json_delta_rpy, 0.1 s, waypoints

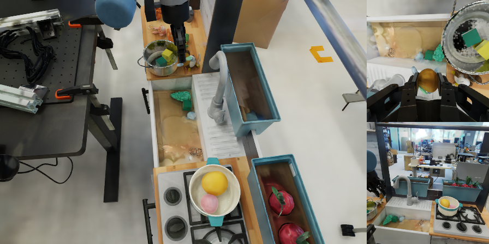R 605 25 126, 11 -28 -95, -8 95 -29, 29. Camera 580 -488 669, 3 46 -89, 100 -5 1

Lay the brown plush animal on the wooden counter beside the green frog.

{"arm": {"position": {"x": 38.5, "y": 76.4, "z": -12.4}, "rotation": {"roll": -0.3, "pitch": -0.1, "yaw": -0.1}, "grip": 0.01}}
